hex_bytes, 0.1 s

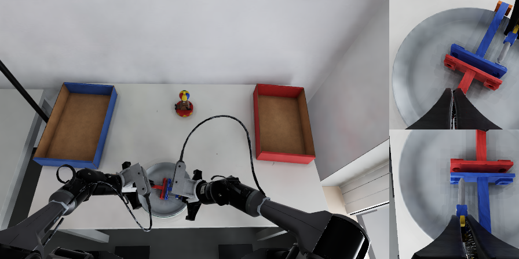R -9 784 190, -49 87 9, 16 -1 99, 9. L -120 778 226, 62 75 23, 35 0 -94, 5. Camera 850, 3 87 48, 100 -3 0

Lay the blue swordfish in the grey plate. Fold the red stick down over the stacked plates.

7FD802806800800800FFF8008008007FB7FA7EEF1E
